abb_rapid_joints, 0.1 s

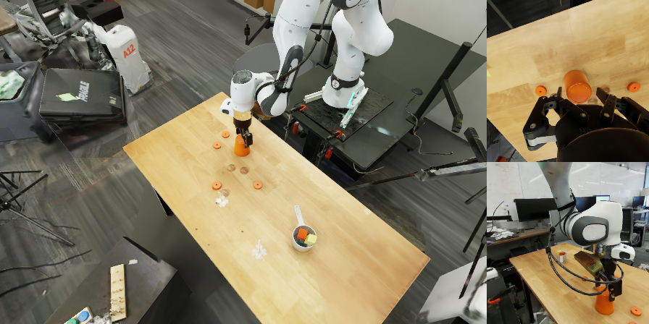R joints -3 30 -7 -132 10 161 -4, 506 -100 71, 0 0 -100, 25 97 0, 86. Camera 1015 536 1042, -37 -45 -81, -78 62 0
MoveAbsJ [-2.9,29.9,-6.9,-131.8,10.0,161.3,-4.2], vmax, fine, tool0;
g_MoveTo 86.0;

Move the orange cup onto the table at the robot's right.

MoveAbsJ [-1.2,24.2,-9.0,-133.1,8.4,157.0,-3.1], vmax, fine, tool0;
g_MoveTo 85.5;
